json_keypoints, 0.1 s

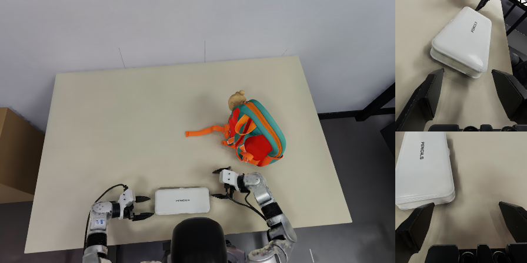R 285 -65 27, 14 84 -52, 99 -17 -1, 81. L 215 185 40, 10 -91 -41, -90 -26 35, 57. Camera 56 14 1012, 42 -3 -91, -7 -100 0
{"right": {"points": [268.4, -166.1, 89.6, 234.9, -56.6, 27.6, 334.3, -73.5, 26.2]}, "left": {"points": [202.5, 293.3, 88.8, 180.2, 174.5, 53.4, 249.4, 194.6, 26.1]}}

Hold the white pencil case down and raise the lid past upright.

{"right": {"points": [268.6, -166.1, 89.7, 235.1, -56.7, 27.6, 334.5, -73.4, 26.4]}, "left": {"points": [202.9, 293.3, 90.2, 182.1, 174.3, 54.9, 250.1, 194.4, 28.3]}}
